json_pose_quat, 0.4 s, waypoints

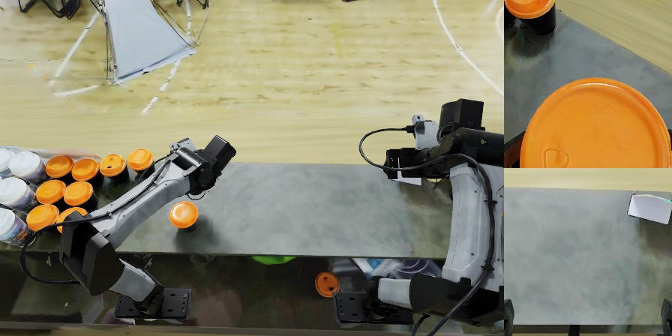R 270 -353 304, 46 0 -89, 1 -100 1, 98. L 316 208 196, 54 38 -75, 57 -82 0, 88. Camera -134 10 890, 56 3 -83, 2 -100 -2
{"right": {"position": [0.270, -0.353, 0.304], "rotation": [0.002, 0.972, 0.006, 0.237], "gripper": 0.098}, "left": {"position": [0.316, 0.208, 0.196], "rotation": [0.106, -0.893, -0.278, -0.338], "gripper": 0.088}}

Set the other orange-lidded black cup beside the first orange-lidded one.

{"left": {"position": [0.252, 0.138, 0.159], "rotation": [0.100, -0.895, -0.254, -0.353]}}
